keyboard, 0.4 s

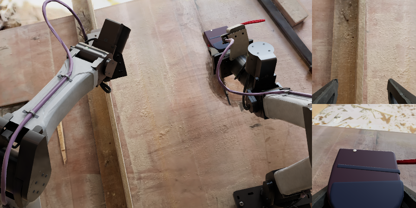R 187 766 500, -34 38 86, 92 -5 38, 67. L -143 773 432, -15 87 46, 96 2 27, 55. Camera 895, 0 92 39, 100 0 0

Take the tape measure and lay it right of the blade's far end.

R> d43 f6 w40 k2 j2 x40 L> a9 f18 w12 i4 e1 j1 x1
